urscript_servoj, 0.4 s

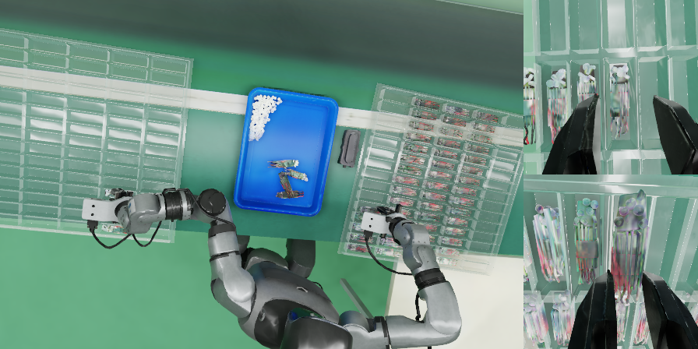R joints -105 -75 126 -10 30 9 40, 255 -210 52, 4 8 -100, 96 26 6, 20. L joints -61 40 99 -1 99 76 -42, 31 473 65, -13 51 -85, 97 23 -1, 37. Camera 341 302 991, -12 -17 -98, 39 -91 11
servoj([-1.8264, -1.3089, 2.1957, -0.1672, 0.5175, 0.1647, 0.6996]) # right
rq_move(192) # right
servoj([-1.0627, 0.7051, 1.7198, -0.0166, 1.7260, 1.3241, -0.7279]) # left
rq_move(136) # left

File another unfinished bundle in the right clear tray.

servoj([-1.7932, -1.2917, 2.1938, -0.1256, 0.5117, 0.1330, 0.6871]) # right
rq_move(255) # right
servoj([-1.0034, 0.5898, 1.6970, -0.1422, 1.7106, 1.2351, -0.8153]) # left
rq_move(134) # left
